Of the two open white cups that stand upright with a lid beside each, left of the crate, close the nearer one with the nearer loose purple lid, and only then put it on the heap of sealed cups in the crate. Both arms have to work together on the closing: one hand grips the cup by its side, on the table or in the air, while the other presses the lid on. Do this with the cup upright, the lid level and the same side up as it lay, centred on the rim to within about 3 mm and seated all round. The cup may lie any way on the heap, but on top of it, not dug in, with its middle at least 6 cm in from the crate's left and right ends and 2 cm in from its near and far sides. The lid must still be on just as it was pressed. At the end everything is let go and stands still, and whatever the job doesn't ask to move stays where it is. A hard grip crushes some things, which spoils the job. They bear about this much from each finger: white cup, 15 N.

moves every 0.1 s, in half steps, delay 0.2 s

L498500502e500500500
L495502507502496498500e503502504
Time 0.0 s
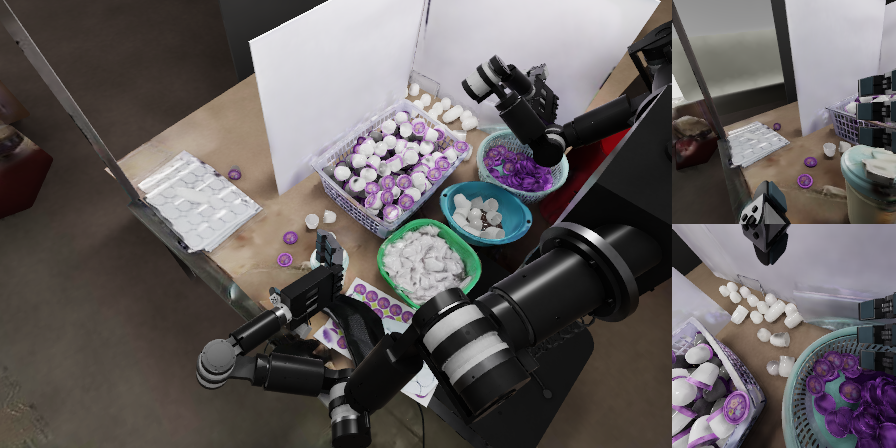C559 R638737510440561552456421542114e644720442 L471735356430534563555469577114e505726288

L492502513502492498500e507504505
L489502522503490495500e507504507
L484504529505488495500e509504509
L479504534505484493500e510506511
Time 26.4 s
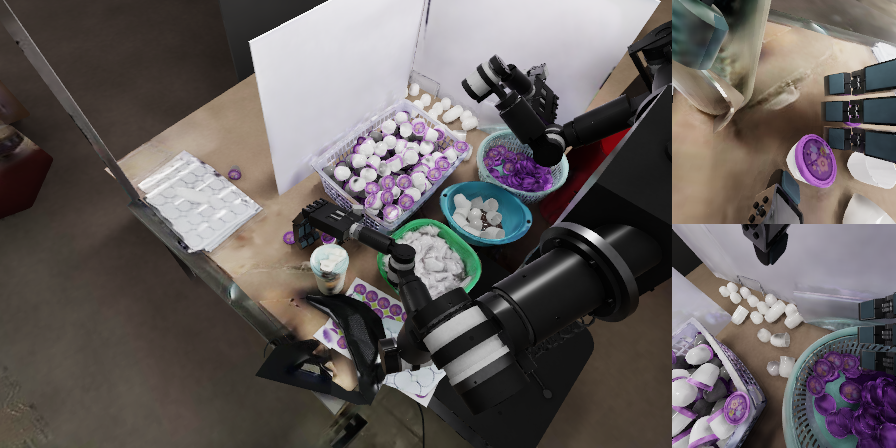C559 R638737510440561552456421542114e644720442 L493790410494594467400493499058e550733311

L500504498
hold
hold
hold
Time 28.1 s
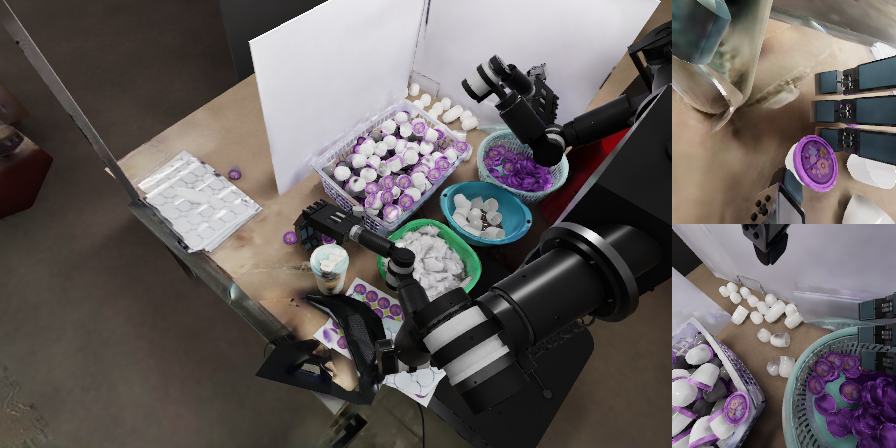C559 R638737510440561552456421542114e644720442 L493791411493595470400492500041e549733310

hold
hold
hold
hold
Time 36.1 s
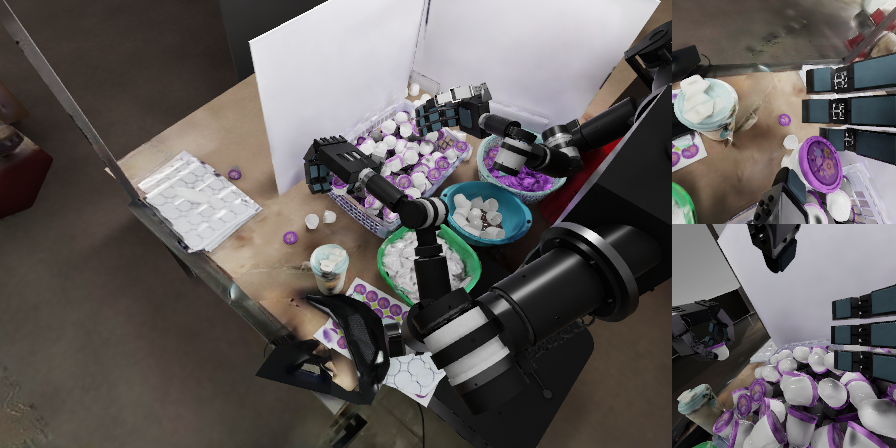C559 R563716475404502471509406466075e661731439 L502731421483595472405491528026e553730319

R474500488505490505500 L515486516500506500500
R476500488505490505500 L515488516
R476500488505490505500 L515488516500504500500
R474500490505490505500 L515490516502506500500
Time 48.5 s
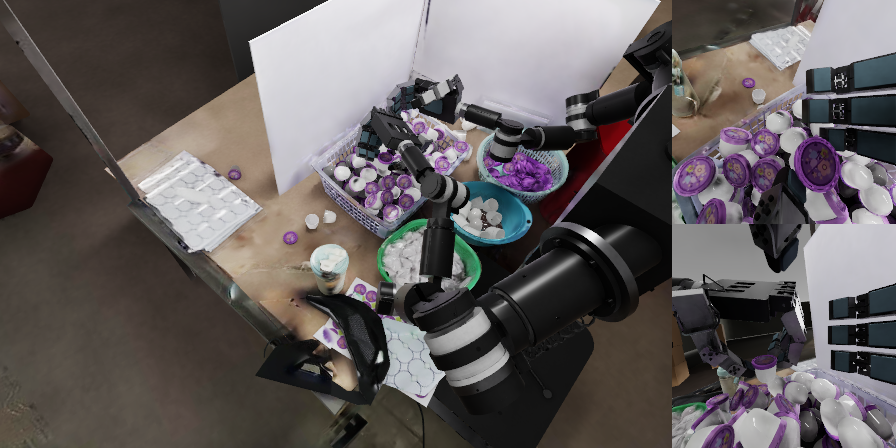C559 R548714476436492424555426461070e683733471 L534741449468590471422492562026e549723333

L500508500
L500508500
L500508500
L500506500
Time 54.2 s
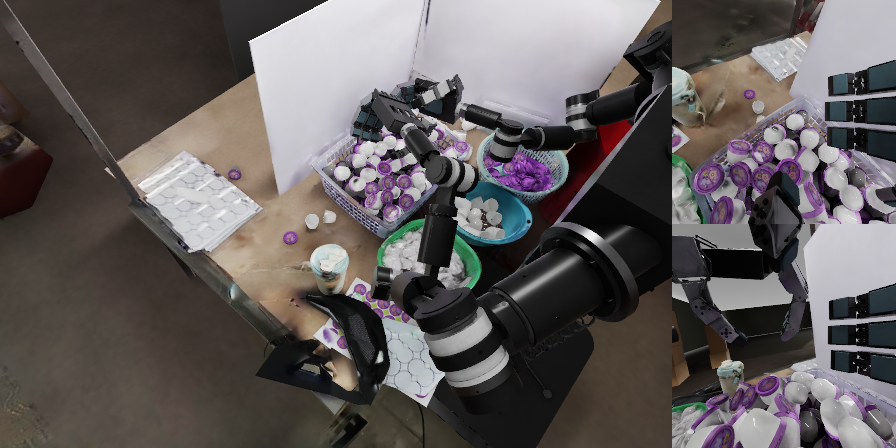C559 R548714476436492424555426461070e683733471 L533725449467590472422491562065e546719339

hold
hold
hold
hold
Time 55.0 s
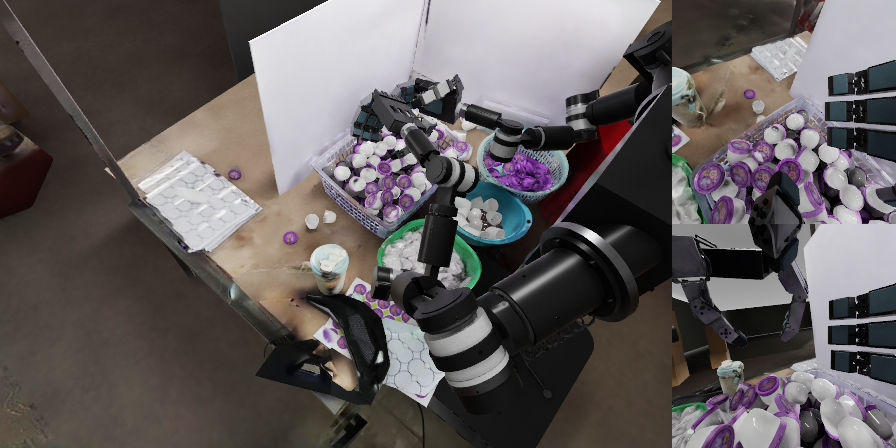C559 R548714476436492424555426461070e683733471 L533725449467590471422492562065e546719339

hold
hold
hold
hold
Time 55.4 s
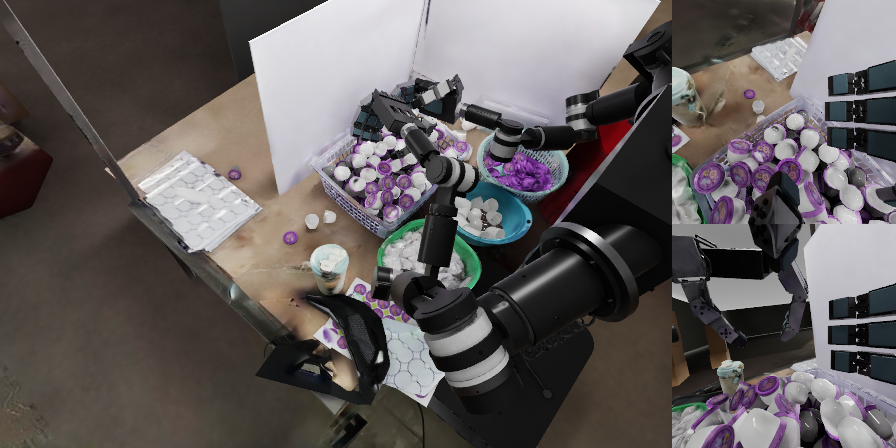C559 R548714476436492424555426461070e683733471 L533725449467590471422492562065e546719339

done
